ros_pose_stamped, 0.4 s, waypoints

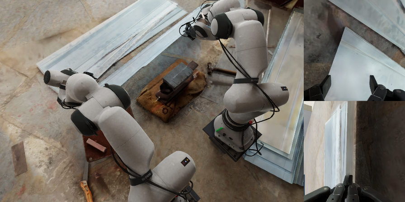R 701 -620 146, 81 -9 -58, -59 -7 -81, 5. L 737 158 133, 2 -57 -82, 64 -62 45, 73. Camera -11 314 1221, 35 -30 -89, -64 -77 1
right_pose: {position: {x: 0.7013, y: -0.6203, z: 0.1462}, orientation: {x: -0.636, y: 0.621, z: -0.360, w: 0.284}}
right_gripper: {position: 0.0046}
left_pose: {position: {x: 0.7367, y: 0.1578, z: 0.1333}, orientation: {x: 0.895, y: 0.329, z: -0.095, w: 0.285}}
left_gripper: {position: 0.0729}

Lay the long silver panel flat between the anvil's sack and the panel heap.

right_pose: {position: {x: 0.6632, y: -0.6278, z: 0.0882}, orientation: {x: -0.641, y: 0.620, z: -0.358, w: 0.275}}
right_gripper: {position: 0.0000}
left_pose: {position: {x: 0.7381, y: 0.1634, z: 0.1359}, orientation: {x: 0.896, y: 0.327, z: -0.092, w: 0.287}}
left_gripper: {position: 0.0722}
